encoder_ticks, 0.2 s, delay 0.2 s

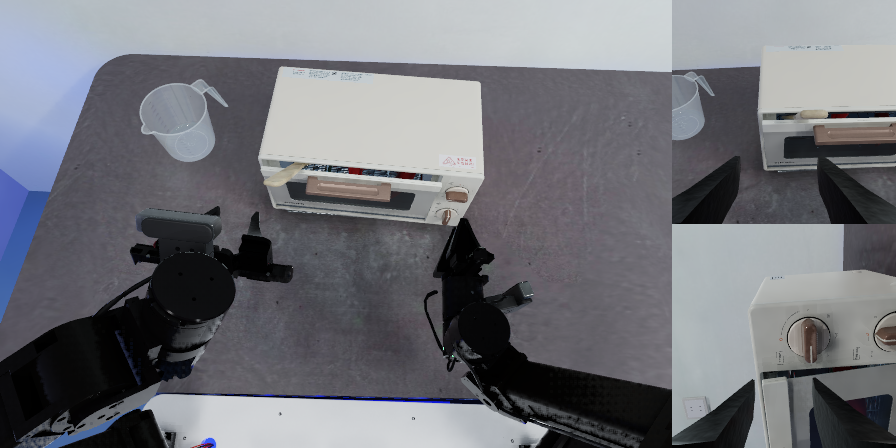R joints 45 82 17 68 49 91, 322 -165 175, 100 -7 -1, -1 7 -100, 33. L joints -55 56 65 -40 -41 -24, 259 139 321, 90 -12 -41, -13 -99 0, 47. Camera 38 7 774, 43 3 -90, 3 -100 -1
2564,2985,2237,2820,2607,3089,33,1421,2690,2787,1594,1576,1781,47

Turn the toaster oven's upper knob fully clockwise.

2571,2969,2235,2799,2617,3088,34,1421,2690,2787,1594,1576,1781,48
